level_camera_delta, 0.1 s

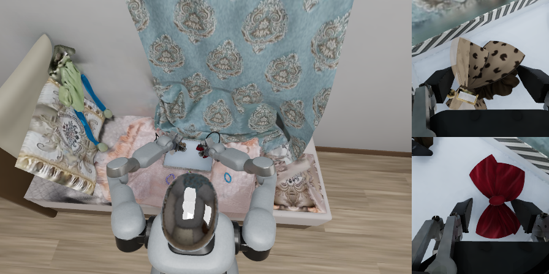R 15 1374 757, -27 85 45, 87 1 50, 57. L -144 1377 799, 28 86 44, 85 -1 -52, 84. Camera 1390, 2 84 54, 100 -3 0

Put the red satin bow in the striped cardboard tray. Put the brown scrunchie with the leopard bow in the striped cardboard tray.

R503502500500500499501 L499499502501500500501
